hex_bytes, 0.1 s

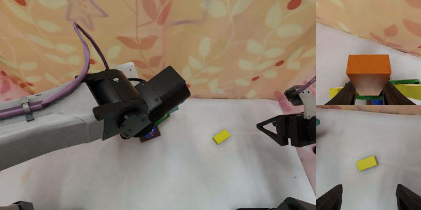R 299 395 175, -37 81 46, 93 28 25, 57. L -73 377 240, -21 72 66, 95 -2 32, 28. Camera 574, 0 86 52, 100 0 0

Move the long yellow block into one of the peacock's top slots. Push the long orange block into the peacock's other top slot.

8067FA7FB7FF80F8095978058037FA805804805FFF
